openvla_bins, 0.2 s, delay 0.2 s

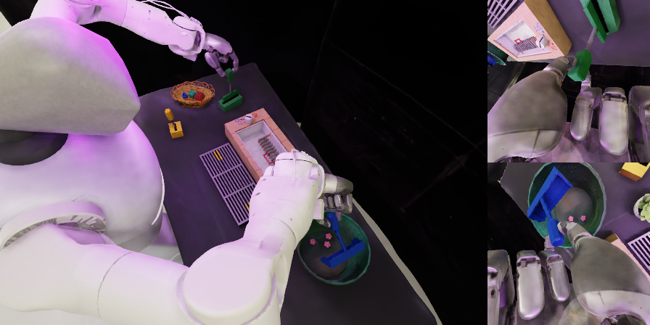R 231 151 722, 32 88 34, -88 41 -24, 19, tips -46 -81 197, -43 -108 195, -26 -77 97, -6 -79 92, 12 -86 83. L -55 -335 1061, 27 70 66, 69 -61 37, 17, tips -44 83 193, -43 113 194, -27 81 94, -5 83 90, 13 89 80. Camera 891, 0 -53 -85

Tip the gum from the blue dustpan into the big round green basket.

113 149 101 152 147 150 0 128 128 128 128 128 128 128 128 128 128 128 128 128 128 128 128 134 138 128 130 131 0 128 128 128 128 128 128 128 128 128 128 128 128 128 128 128
